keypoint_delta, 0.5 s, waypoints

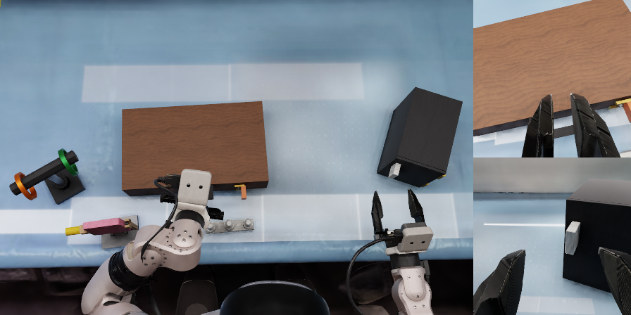R 295 837 156, -5 6 100, 100 -1 5, 59. L -72 819 179, 5 66 75, 99 5 -11, 14. Camera 940, 0 96 27, 100 0 0

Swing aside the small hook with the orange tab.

R498504495495504500504506501 L525522495522517473552520479
